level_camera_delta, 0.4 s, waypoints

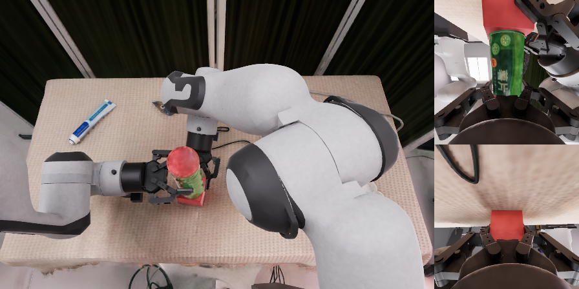R -74 803 227, -16 53 -83, 98 0 -19, 66. L -74 670 211, 100 -1 3, -3 0 100, 65. Camera 844, 0 91 40, 100 0 0

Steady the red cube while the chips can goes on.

R500500500500500500460 L500503501499500501520
